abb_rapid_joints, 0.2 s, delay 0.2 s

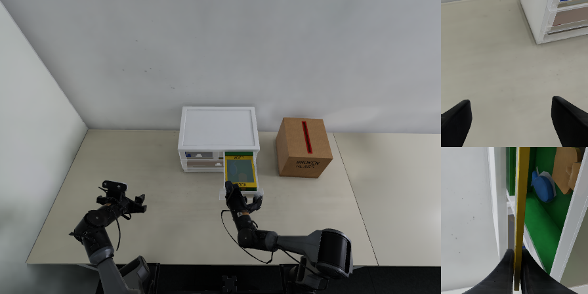R joints 68 87 -37 68 -56 51, 291 -31 233, 94 28 -20, -21 -1 -98, 4. L joints 36 49 -43 -37 61 59, 231 318 260, 69 -14 -72, -19 -98 0, 69. Camera -100 12 1055, 57 -1 -82, 1 -100 2
T_ROB_R: MoveAbsJ [68.3,87.4,-36.8,68.3,-55.8,51.1], vmax, fine, tool0;
T_ROB_R: g_MoveTo 3.9;
T_ROB_L: MoveAbsJ [36.1,48.7,-42.7,-37.2,61.1,58.9], vmax, fine, tool0;
T_ROB_L: g_MoveTo 68.7;

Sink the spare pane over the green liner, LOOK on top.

T_ROB_R: MoveAbsJ [68.2,87.3,-36.4,68.3,-55.9,51.6], vmax, fine, tool0;
T_ROB_R: g_MoveTo 0.0;
T_ROB_L: g_MoveTo 69.8;
